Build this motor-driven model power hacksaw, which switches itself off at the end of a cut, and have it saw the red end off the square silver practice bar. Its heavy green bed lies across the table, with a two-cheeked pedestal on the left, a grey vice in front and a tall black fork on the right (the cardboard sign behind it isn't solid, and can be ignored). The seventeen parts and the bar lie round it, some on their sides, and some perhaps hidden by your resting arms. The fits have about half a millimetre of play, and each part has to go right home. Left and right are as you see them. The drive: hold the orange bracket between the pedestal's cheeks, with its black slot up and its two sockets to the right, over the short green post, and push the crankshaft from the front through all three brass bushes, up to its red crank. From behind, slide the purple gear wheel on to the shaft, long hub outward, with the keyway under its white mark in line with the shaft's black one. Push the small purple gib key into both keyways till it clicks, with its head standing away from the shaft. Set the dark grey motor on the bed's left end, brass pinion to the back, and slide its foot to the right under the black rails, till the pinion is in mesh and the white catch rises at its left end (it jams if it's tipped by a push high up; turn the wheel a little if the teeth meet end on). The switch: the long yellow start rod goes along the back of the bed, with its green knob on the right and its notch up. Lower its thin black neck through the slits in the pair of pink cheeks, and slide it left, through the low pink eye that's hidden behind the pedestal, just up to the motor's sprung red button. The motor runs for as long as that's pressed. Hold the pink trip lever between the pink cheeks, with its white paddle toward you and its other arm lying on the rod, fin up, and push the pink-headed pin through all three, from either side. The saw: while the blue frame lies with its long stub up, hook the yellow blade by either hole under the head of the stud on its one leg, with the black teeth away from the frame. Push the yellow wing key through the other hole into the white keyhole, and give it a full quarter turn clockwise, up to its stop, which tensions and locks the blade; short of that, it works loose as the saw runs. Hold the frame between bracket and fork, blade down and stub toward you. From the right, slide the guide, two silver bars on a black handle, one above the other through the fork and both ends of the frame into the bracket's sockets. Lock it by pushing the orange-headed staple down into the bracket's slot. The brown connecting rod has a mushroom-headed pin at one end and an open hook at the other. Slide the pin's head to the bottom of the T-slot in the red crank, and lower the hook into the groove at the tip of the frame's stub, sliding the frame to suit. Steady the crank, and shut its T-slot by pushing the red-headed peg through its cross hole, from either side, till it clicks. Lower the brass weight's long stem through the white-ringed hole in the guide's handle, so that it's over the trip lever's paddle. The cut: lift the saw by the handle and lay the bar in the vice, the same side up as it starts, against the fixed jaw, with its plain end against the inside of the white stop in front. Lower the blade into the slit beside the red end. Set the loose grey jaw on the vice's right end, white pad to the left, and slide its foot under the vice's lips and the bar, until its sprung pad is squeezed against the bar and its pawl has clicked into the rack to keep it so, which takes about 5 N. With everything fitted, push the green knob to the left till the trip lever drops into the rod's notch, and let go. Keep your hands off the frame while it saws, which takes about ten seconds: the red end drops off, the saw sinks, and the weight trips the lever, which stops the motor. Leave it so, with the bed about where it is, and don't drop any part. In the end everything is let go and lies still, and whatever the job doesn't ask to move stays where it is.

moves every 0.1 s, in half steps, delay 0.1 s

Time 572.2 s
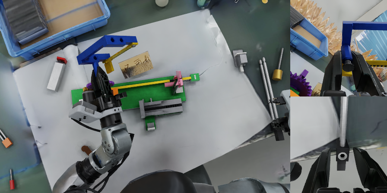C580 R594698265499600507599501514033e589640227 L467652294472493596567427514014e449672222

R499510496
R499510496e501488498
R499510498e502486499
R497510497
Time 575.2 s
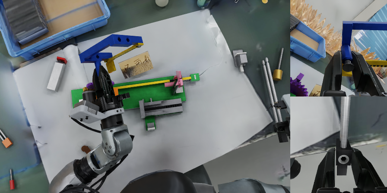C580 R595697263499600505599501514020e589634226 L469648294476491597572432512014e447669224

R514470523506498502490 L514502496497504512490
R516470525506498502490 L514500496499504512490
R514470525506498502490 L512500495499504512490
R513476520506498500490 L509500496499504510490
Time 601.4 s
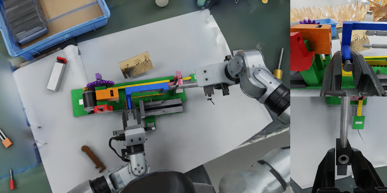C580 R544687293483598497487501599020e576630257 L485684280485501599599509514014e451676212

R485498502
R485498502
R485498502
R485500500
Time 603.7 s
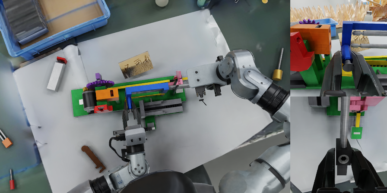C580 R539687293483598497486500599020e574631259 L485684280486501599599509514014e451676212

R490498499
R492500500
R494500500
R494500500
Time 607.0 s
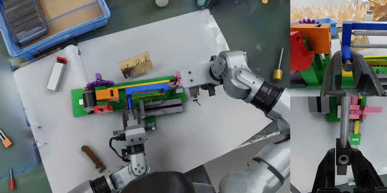C580 R535687292484599497484501599020e572631261 L485684280486502599599509514014e451677212

R501496496500502500490
R502494494
R497496495
R495498494
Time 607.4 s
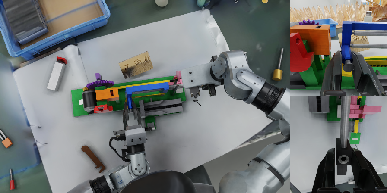C580 R536686292484599498484500599020e572631261 L485684280486501599599509514014e451676212

R493500496
R489500495
R488500497
R487498494
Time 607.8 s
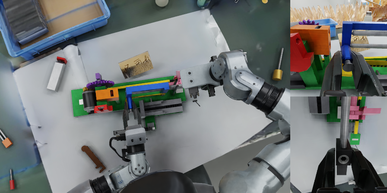C580 R535686292484599498484499599020e572631261 L485684280486501599599509514014e451676212

R487498494
R489498495
R488500497
R488500497
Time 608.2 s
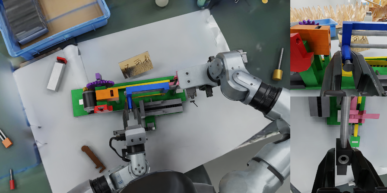C580 R533686292484599498485500599020e571632262 L485684280486501599599508514014e451676212

R488500497
R488498497
R493500496
R495500496
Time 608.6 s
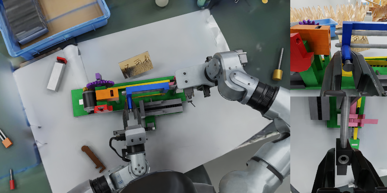C580 R532686292484599498485500599020e571632262 L485684280486501599599508514014e451676212

R497500497
hold
hold
hold
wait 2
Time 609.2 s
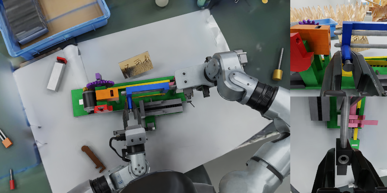C580 R532686292484599498485500599020e570632262 L485684280486501599599508514014e451676212

hold
hold
hold
R498500501
R495502503501498502490
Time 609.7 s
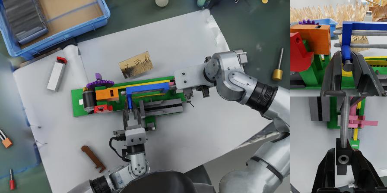C580 R531686291484599498485500599020e570632263 L485684280486501599599508514014e451677212

R497502503
R495502503
R493500502
R492500500
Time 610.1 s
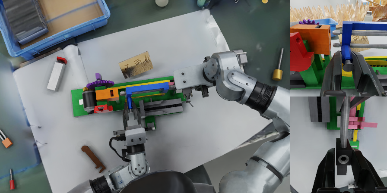C580 R531686292483599498484500599020e570632263 L485684280485501599599509514014e451677212

R492500500
R490498499
R489498501
R489498501
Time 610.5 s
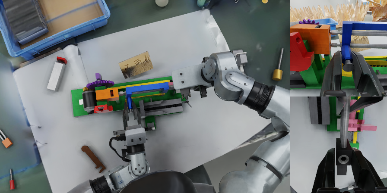C580 R530686291483599498484500599020e569632263 L485684280486501599599509514014e451677212

R489498501
R489498501
R489498501
R489498501
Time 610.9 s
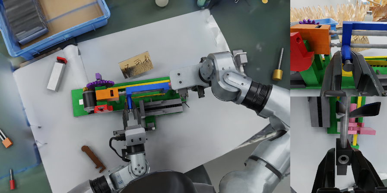C580 R528686291483599497485500599020e568633264 L485684280486501599599509514014e451676212

R487498501
R487498501
R487498501
R489498501
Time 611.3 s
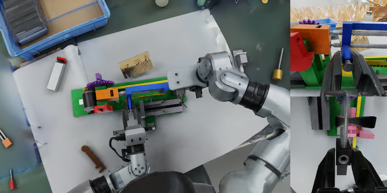C580 R527686291483599497485500599020e567633265 L485684280486501599599509514014e451676212

R489498501
R489498501
R487498501
R490498499
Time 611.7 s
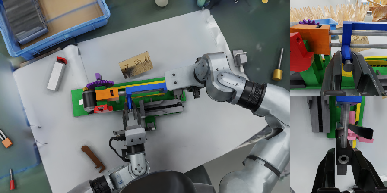C580 R525686291483599497485500599020e566633265 L485684280486501599599509514014e451676212

R489498501
R489498501
R487498501
R489498501
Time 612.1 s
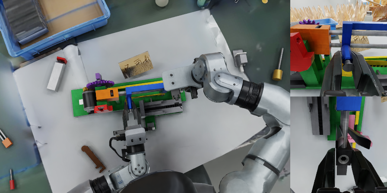C580 R523685291483599498485500599020e565633266 L485684280486501599599509514014e451676212

R489498501
R490498499
R490498499
R490498499
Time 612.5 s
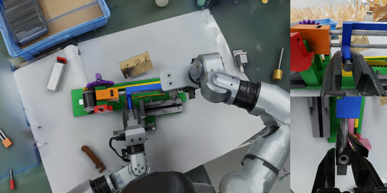C580 R522685290483599498485500599020e564633267 L485684280486501599599509514014e451676212

R487498501
R487498501
R489500501
R489500501
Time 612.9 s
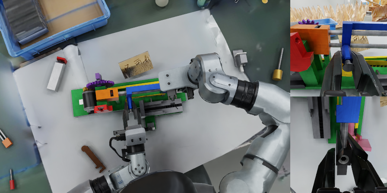C580 R522685290484599497486500599020e563634267 L485684280486501599599509514014e451676212

R489500501
R489500501
R489500501
R489498501
R489498501
R489498501
R489498501 L500500500500500500514
R489498501 L501500498500500500513
R489498501 L501500498499500502510
R489498501
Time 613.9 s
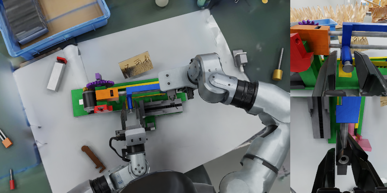C580 R522685290484599497486500599020e563634267 L485684280486501599599508514025e451676212

R489498501
R489498501
R489498501
R489498501
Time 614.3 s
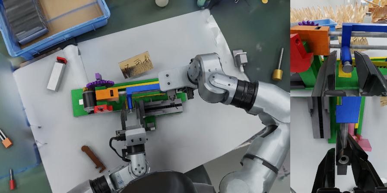C580 R522685290484599497486500599020e563634267 L485683280486501599599508514026e451676212

R489498501
R489498501
R489498501
R492500500501498502514
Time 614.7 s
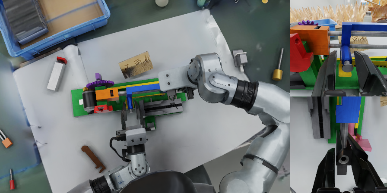C580 R522685290484599497486500599020e563634267 L485684280486501599599509514026e451676212

R494500498500500500513
R496500499500500500510
hold
hold
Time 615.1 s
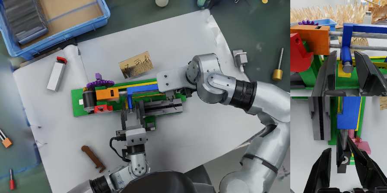C580 R521685290484599497484500599031e563633267 L485684280486501599599509514026e451677212

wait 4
R504488501 L503500488500500500508
R506478502 L504500478500500500508
R506468500 L507498469
R502476499 L503498476
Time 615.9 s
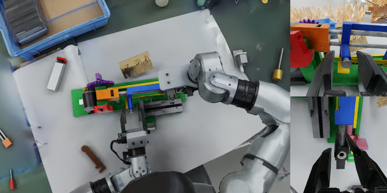C580 R522683290484599498486499599031e563632267 L486684277486501599599509514033e451677211

R501476498 L503492476502502501500
R501474498 L501488475503504503500e496500472
R504468499 L502484471505504506500e497500468
R504468499 L501478473507502506500
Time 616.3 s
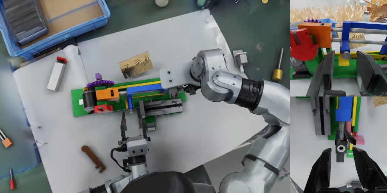C580 R522678290484599498485500599031e564629267 L486683272487501599599509513033e450677208

R500478500e504474495 L501480484507502504500
R495478503501500504500e501474496 L501486490507504506500
R496480507500500508500 L497488495506506508500
R495476511499502510500 L497486495505506510500
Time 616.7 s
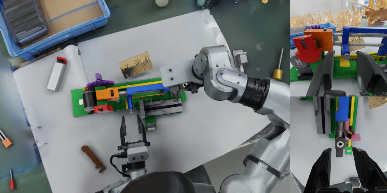C580 R522673291483599498485499599031e564625266 L486680269489497599598513512033e449676205

R492470514501502511500 L499484498507506510500e493494488
R490466514501502511500 L501486498507506510500e493496488
R490466514501504511500 L496484499507506510500
R490470512502502509500 L496486499508506509500
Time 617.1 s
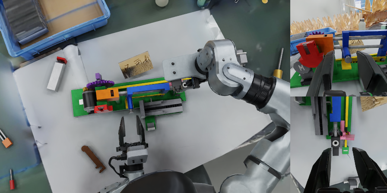C580 R522669293478598499487498599031e565624266 L486678269492492599598518509033e447675203

R487476517502504513500 L496486499508506509500
R481478522504504516500e498486499 L498484501509508511500
R478478525503506520500e496488499 L498486501509508513500
R481482524501506519500 L499484502509510513500
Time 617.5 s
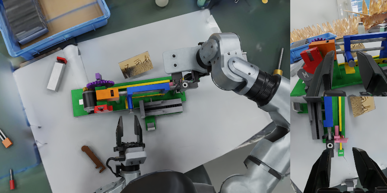C580 R519665296471596502490495599031e564623266 L485676269497487599597524506033e445673203

R484488520499506516500 L500488500507508512500
R479488523501504517500 L500488500508510515500
R474488524503504520500 L500488500508510515500
R474488526503506520500 L498488501510512517500
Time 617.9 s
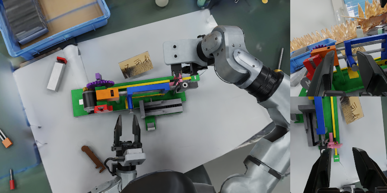C580 R516663301461592504495494600031e563622266 L484673269504482598594534502033e442671204

R474486526503506520500 L499490502508510517500
R474488526502506521500 L499490502508512521500
R476490526504506522500 L499492502508514523500
R476492526505506520500 L498494501507514525500
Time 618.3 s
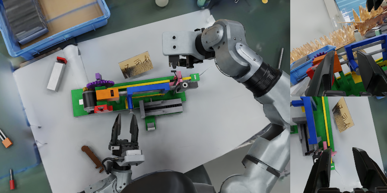C580 R513661304452588506499492600031e562624267 L484672269512478597590543499033e439667205

R480492517502504513500 L498496501509516527500
R490494507502500509500 L498498501509518534500
R495496503 L496502501508520538500
R496496501 L496506499505520539500
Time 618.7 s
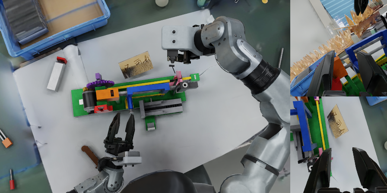C580 R510661307447584508502491600031e561625268 L484671270526476594580559493033e435662205

R496494501 L494510498504520538500
R496496499 L494514500504518538500
R496496499 L490518499501518540500
R496496499 L486522498500518542500
